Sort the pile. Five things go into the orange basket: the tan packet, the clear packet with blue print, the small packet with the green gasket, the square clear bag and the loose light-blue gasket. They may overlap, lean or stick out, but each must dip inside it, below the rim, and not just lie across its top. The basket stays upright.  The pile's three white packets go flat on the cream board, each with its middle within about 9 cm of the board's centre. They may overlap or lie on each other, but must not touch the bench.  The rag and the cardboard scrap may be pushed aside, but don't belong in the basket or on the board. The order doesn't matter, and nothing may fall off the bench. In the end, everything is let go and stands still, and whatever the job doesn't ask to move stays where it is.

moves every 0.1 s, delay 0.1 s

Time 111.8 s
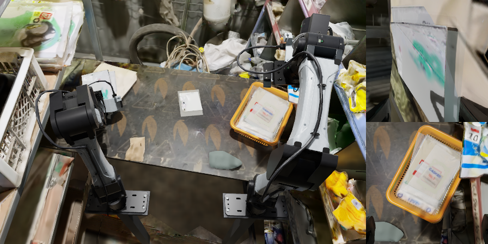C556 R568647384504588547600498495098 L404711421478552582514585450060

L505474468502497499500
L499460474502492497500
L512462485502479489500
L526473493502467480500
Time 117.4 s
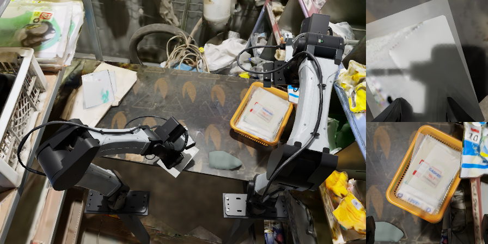C556 R568647384504588547600498495098 L486720357528594521554503416040

L494478484509503487500
L493465501526495493500
L496453515542489501500
L501448514549487505500
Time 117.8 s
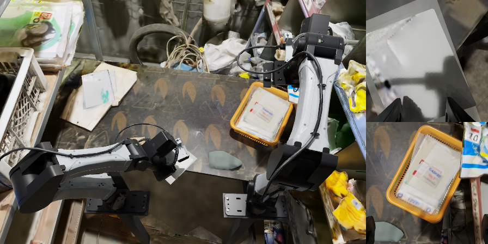C556 R568647384504588547600498495098 L482716349533589530546513412040

L503447511552485505500
L512449500549489502500
L526448491545493497500
L530460482538497496500
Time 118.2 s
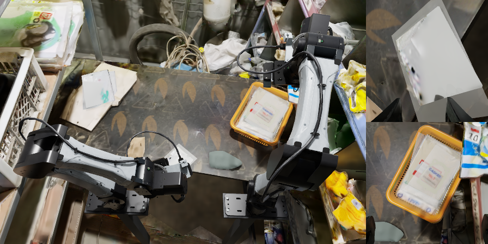C556 R568647384504588547600498495098 L479710345515571569531563428040

L531475473531499496500
L527492469526500498500
L524506466522501499500
L521519472518500494500
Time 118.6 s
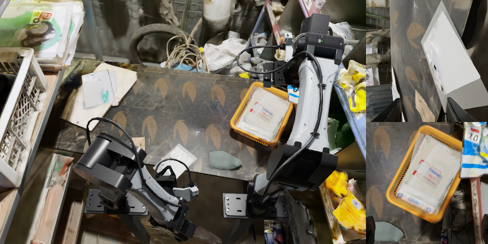C556 R568647384504588547600498495098 L482707338507540591504591460040

L518527477515500488500
L514531484513500492500
L512533487511502498500
L511522490505501496500
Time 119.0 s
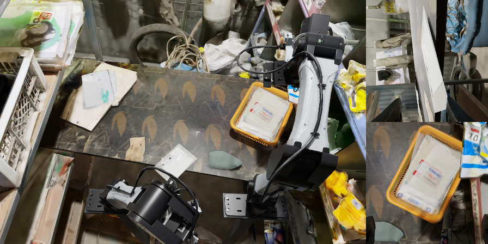C556 R568647384504588547600498495098 L483716334507517598494598483040

L511509491500501493500
L512501491497500491500
L512500491497500492500
L511500491497500492500
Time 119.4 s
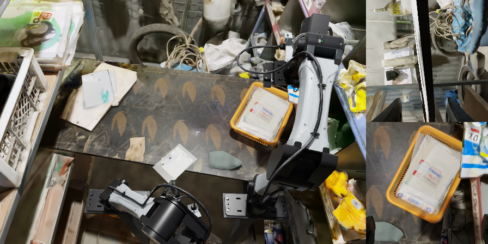C556 R568647384504588547600498495098 L484720333508512599492599488040

L510501492497500492500
L507500493497500494500
L504499496498500496500
L503499497
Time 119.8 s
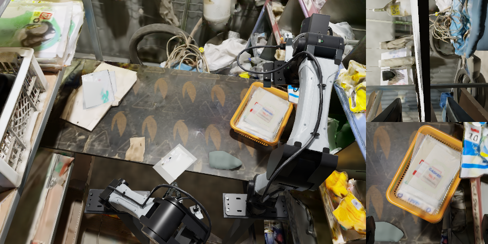C556 R568647384504588547600498495098 L486721332509513599497599487040

L502499498
L502499499
hold
hold
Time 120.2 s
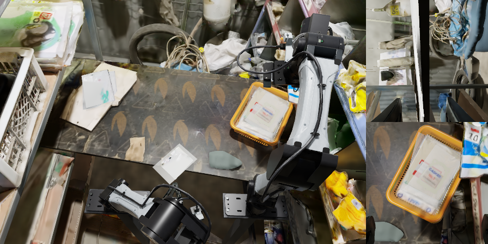C556 R568647384504588547600498495098 L486721331509514599498599486040

hold
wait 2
L500499509500498501500
L500499519501495502500
L499499527501493502500
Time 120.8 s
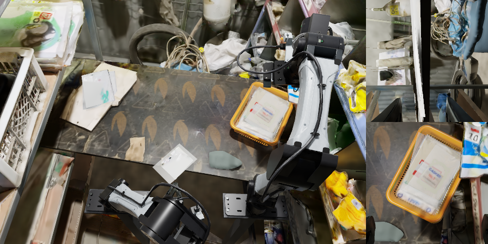C556 R568647384504588547600498495098 L486720332508515599499599485040

L498499531501492503500
L496499530501492503500
L495499530501492503500
L494497520501495502500
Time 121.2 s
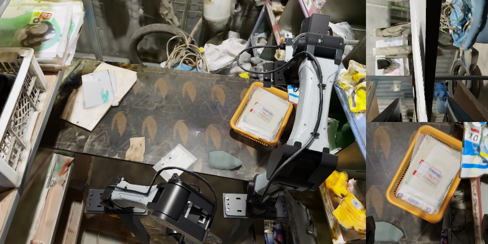C556 R568647384504588547600498495098 L486720341496515599502599485040

L494494510501497502500
L496493503500499501478
L496492501500500501478
L497479502501501504472
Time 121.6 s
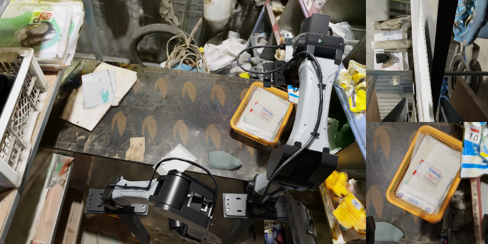C556 R568647384504588547600498495098 L486719344492515598503599485029

L497466503501501507481
L498456512497503511500
L499451521494505515500
L496453530491507525500
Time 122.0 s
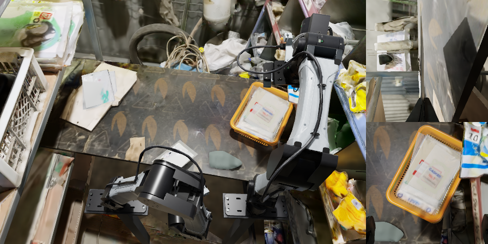C556 R568647384504588547600498495098 L486707345493518598501598482002

L494459534489508532500
L493466533491504516500
L491470531493498497500
L492482520497498497500
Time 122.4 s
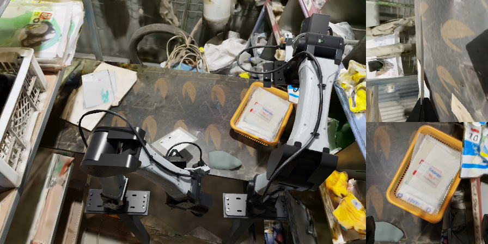C556 R568647384504588547600498495098 L486694355494532594502595468001

L492494510500500505500
L494505504501501511500
L494506504501500509500
L495506504501500507500
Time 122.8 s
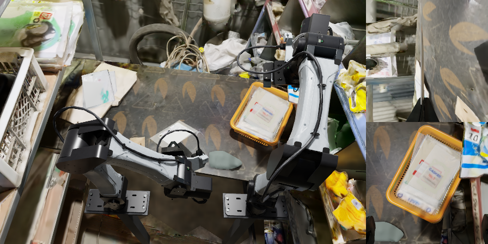C556 R568647384504588547600498495098 L485689358494535594507594466001

L495506503501500506500
L496505502501500505500
L498502502501500503500
hold
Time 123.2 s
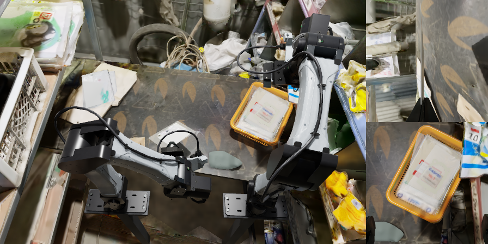C556 R568647384504588547600498495098 L484691358492535594502594465001

hold
hold
hold
hold
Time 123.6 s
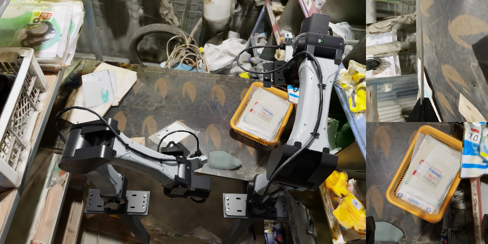C556 R568647384504588547600498495098 L484691358492534594501594466002

hold
hold
L489501511498503511500
L479502523497506523500
L469501531495507526500
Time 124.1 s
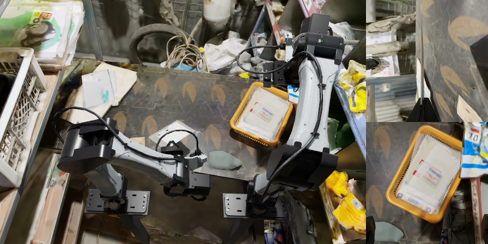C556 R568647384504588547600498495098 L483692361492534594502594466002

L468502531493509525500
L468506535491510521500
L471512538489512517500
L470513542489513512500
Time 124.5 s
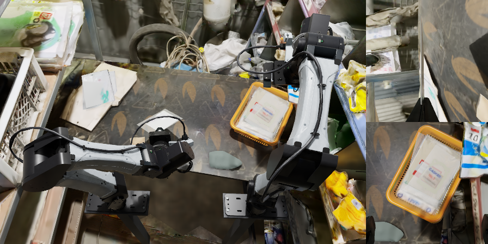C556 R568647384504588547600498495098 L471691375488535593501594465001

L472514544490515507500
L471511546492513502500
L472509547494512498500
L469509547495510497500
